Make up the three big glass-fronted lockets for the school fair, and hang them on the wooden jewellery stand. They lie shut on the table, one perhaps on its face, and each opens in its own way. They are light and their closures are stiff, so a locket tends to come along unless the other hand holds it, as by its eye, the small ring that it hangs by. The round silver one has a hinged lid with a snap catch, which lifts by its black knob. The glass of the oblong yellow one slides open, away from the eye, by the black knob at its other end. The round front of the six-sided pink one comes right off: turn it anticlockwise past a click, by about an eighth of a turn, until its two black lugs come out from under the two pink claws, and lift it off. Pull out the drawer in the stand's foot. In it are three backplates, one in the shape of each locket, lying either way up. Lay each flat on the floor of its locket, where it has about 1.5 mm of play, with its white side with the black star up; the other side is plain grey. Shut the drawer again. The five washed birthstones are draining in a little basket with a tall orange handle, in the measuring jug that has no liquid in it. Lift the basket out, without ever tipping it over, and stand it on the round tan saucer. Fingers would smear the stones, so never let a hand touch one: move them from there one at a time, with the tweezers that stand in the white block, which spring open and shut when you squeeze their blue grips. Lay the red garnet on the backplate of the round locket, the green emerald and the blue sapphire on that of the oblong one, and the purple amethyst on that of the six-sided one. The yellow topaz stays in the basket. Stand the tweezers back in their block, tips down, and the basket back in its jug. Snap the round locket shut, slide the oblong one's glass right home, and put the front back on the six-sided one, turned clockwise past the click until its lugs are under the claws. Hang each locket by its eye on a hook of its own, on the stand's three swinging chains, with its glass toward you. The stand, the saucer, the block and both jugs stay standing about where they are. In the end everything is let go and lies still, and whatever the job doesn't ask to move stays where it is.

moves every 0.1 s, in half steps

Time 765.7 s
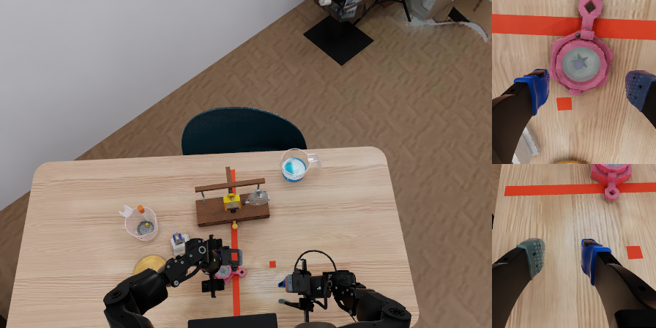C564 R522808301420560501502501600034e576739272 L482813318522597504505503400069e434746284

R517500483 L508496505501508518500
R507502491 L506496504499508532500
R500502496 L517492507501510534500
R500502496 L519492510501512534500
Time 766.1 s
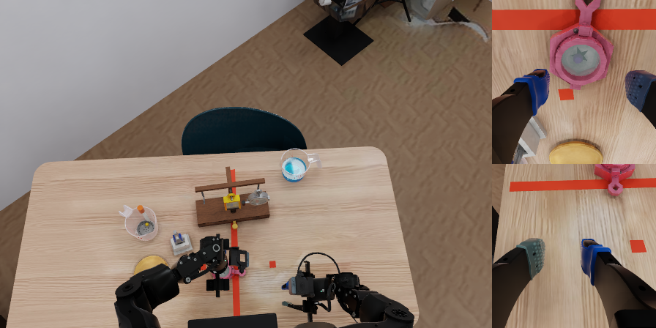C564 R523808300421561500501501600034e577738271 L482812318501600503500503400069e441746288

R500502496 L517494509501512534506e561510519
L515494509501510534506e565510515
L516502505500506522500
L514512501499506514500
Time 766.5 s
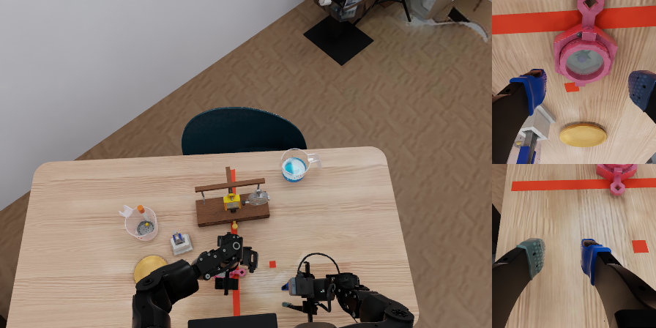C564 R523808300421561500501501600034e577738271 L484813319483598503495502400075e450747290

L502514500499506512500
L502514502501506512500
L502514502501504512500
L504508502499504508500
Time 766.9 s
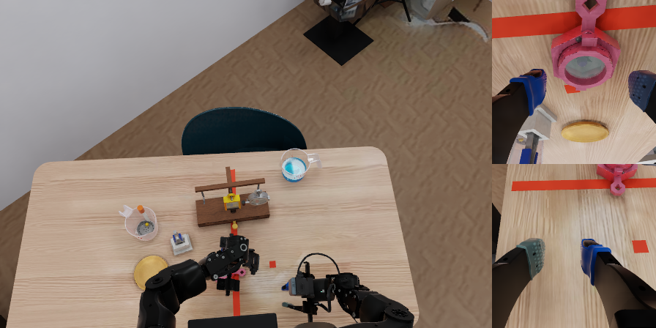C564 R523808300421561500501501600034e577738271 L484815319475597502493501400075e454748291

L504502500
hold
hold
hold
L502518504
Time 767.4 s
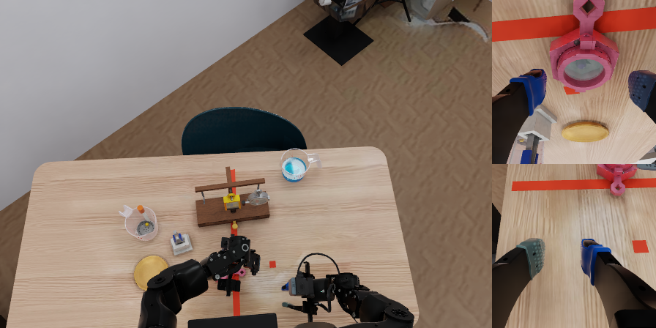C564 R523808300421561500501501600034e577738271 L484816319475597502492500400075e456748291

L502536506502504502500
L500540502
L500536498
L502520496500500500460e517512485
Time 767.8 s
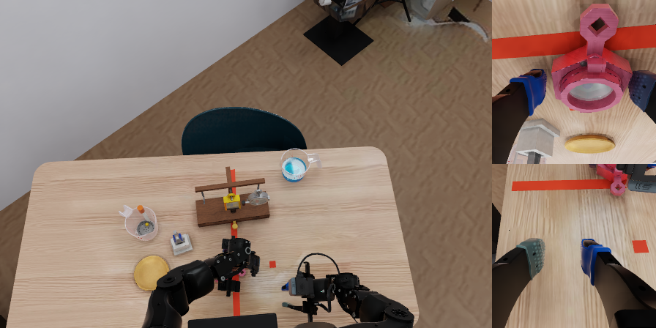C564 R523808300421561500501501600034e577738271 L484823320474596504491501400069e460748291

L500508496500500500460e509512487
L504504494498498498460
L500504494498500500460
L502502494498500500460
